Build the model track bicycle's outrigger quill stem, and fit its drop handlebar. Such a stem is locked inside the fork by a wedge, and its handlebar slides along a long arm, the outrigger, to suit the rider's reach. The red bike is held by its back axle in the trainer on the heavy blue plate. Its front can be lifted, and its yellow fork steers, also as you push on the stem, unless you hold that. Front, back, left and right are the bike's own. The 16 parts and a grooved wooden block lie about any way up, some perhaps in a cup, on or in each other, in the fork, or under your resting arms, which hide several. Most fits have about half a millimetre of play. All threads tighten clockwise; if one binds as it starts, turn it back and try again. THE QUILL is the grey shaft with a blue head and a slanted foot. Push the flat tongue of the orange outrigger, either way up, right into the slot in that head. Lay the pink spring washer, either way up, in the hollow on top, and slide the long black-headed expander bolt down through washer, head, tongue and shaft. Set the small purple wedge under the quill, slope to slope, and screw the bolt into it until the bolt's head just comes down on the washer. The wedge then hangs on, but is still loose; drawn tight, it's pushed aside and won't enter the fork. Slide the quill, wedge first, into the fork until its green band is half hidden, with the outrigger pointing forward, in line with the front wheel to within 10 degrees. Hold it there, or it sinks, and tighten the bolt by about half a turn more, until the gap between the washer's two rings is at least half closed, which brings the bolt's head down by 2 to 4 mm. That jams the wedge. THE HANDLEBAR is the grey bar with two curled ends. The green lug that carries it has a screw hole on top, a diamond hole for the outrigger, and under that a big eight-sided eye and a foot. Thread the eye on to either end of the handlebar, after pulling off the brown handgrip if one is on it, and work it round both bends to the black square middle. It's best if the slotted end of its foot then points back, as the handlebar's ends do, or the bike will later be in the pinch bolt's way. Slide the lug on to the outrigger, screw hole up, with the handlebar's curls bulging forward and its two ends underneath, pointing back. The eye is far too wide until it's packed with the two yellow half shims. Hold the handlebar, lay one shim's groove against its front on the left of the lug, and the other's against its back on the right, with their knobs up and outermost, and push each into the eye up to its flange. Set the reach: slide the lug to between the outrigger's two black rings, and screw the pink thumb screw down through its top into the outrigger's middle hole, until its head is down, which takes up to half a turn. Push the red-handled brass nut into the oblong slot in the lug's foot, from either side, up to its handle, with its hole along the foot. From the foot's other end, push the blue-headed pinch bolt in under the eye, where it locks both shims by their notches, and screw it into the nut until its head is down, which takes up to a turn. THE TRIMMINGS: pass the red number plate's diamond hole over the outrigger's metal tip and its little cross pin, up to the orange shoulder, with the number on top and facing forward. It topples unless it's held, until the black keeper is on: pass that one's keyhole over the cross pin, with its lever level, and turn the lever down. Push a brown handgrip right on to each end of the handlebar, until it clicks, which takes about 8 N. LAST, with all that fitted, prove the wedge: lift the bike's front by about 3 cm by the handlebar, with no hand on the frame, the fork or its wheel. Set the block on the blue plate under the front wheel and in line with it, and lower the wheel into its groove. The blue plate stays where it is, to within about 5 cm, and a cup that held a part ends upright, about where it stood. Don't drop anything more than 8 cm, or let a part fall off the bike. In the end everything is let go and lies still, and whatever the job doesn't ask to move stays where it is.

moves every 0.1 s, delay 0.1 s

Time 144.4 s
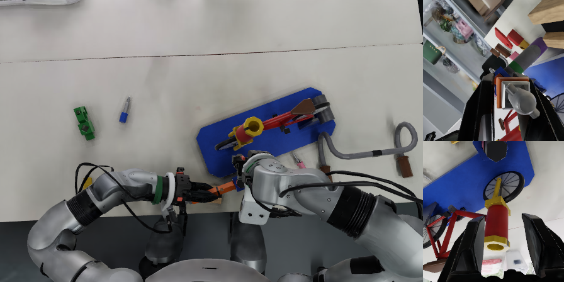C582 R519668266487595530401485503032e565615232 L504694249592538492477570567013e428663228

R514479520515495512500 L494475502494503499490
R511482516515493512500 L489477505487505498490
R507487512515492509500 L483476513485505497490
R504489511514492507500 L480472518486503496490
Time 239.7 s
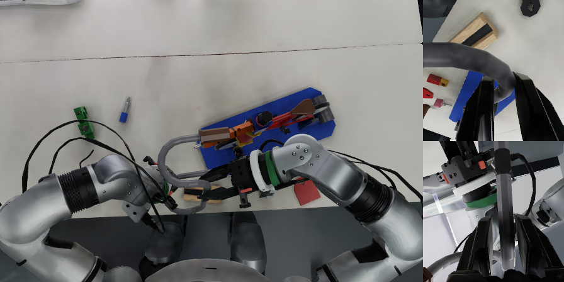C582 R495648250411537472519475405015e571631235 L482688256521597510428509569014e438622240

R500500501500501500490
R500500501500501500489
R500500501500501500489
hold
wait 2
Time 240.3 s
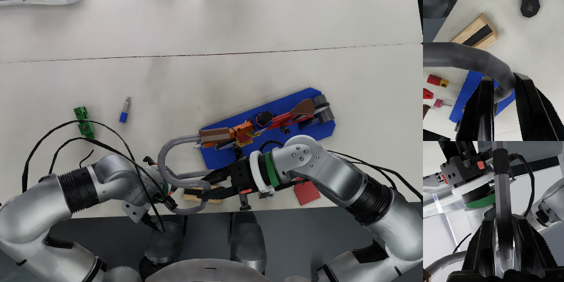C582 R495648250411537472519475405012e571631235 L481688256521597509428509569014e438622240

hold
L500500500500500500514
L500500500500500500510
L500500499500500500506
R501499498
R501499498
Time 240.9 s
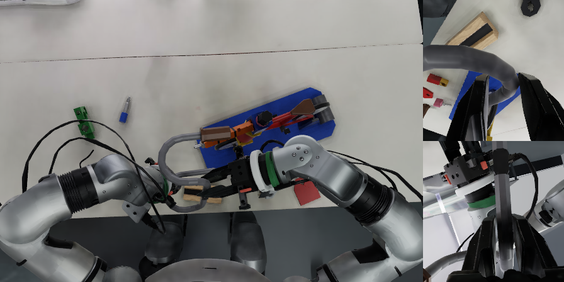C582 R495649250411537474517475405012e571631235 L482688256522597510428509569023e438622240

hold
hold
hold
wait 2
L499495500500500500528
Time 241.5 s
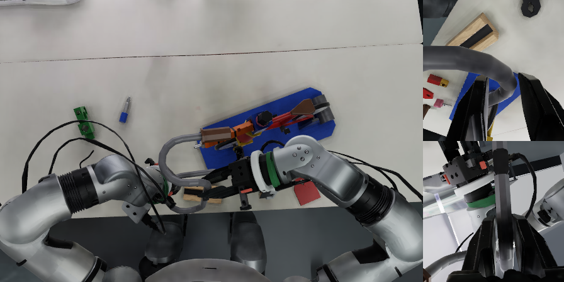C582 R496648250411537473518475405012e571631235 L482688255521597510428509569023e437622239

L498490499500500500527
L494479497500500500515
L493471496
L489473500500497499500
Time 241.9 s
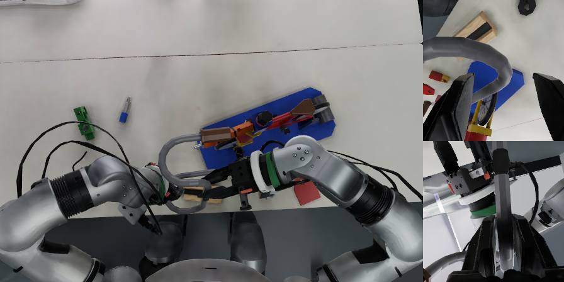C582 R496648250411537473518475405012e571631235 L480683255521597511427508568050e436620237

L486480504499494498500
L486493518500487497500
L488501531501483496500
L491505526501487497500
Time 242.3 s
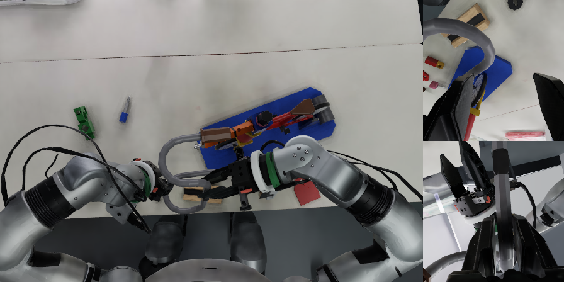C582 R496648250411537473518475405012e571631235 L476677259523596514421511561050e434619232

L488507529503486498500
L484509531503484498500
L486507527502486499500
L483508526502486499500
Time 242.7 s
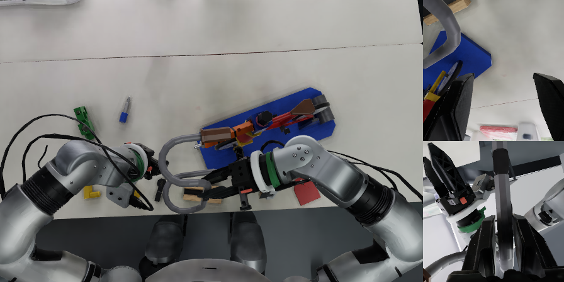C582 R496648250411537473518475405012e571631235 L472680268523595520412512546050e433621234

L479510527502484500500
L481509523502486500500
L477510522502486501500e497511503
L473513522502484501500e497512503
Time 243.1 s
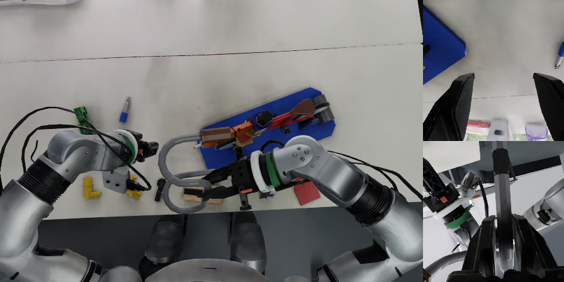C582 R496648250411537473518475405012e571631235 L466683276520595524405513530050e433623235

L478509520502487501500
L475507520503486501500
L470512517502485502500
L472512514501486502500
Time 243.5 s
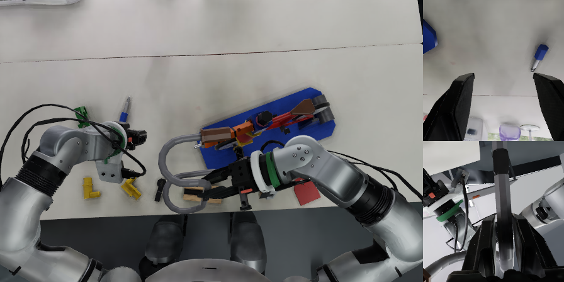C582 R496648250411537473518475405012e571631235 L457688281515595528402511513050e432626236

L469512512501486503500
L465514510500485504500
L469513509500486504500
L467513507500486504500
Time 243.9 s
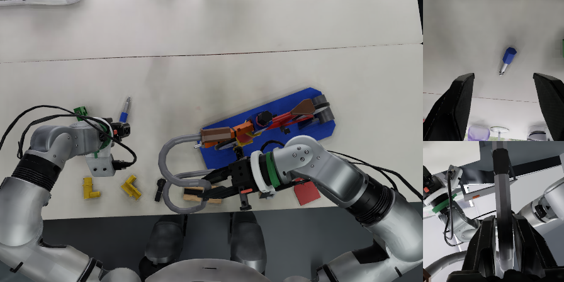C582 R496648250411537473518475405012e571631235 L447693285506596529400508496050e432629237

L466513504500486505500
L467513502500487504500
L479508502501491503500
L481506501500493503500
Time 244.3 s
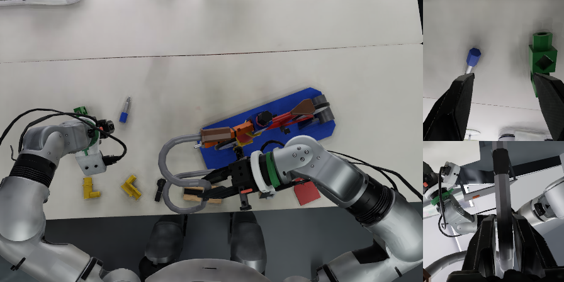C582 R496648250411537473518475405012e571631235 L436697286497596529402503481050e431631237

L482506499500493503500
L481506498499493503500
L485505498500494502500
L486504499500495502500
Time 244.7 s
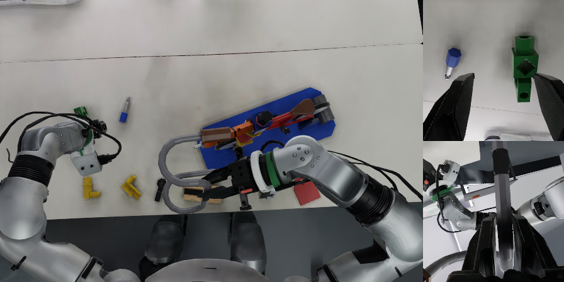C582 R496648250411537473518475405012e571631235 L431700285493596528404501473050e431632237

L488504499500496502500
L488503499500496502500
L490503499500496502500
L490503499500496502500
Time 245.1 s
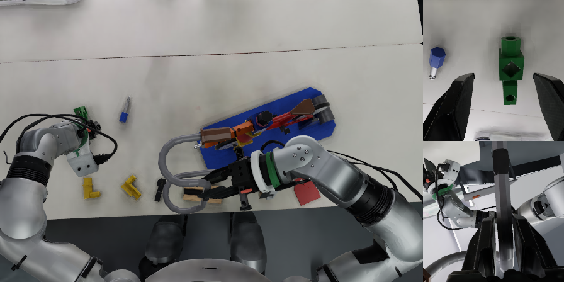C582 R496648250411537473518475405012e571631235 L428701285490596527405499469050e430633237

L491503499500497501500
L493502500
L495501500
L496501500
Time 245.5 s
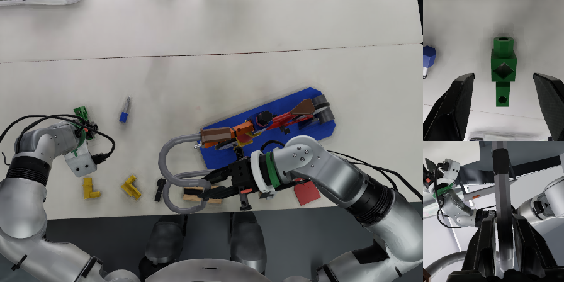C582 R496648250411537473518475405012e571631235 L426702284489596527406498466050e430634237

L497501499
L497501499
L497501499
L497500499
hold
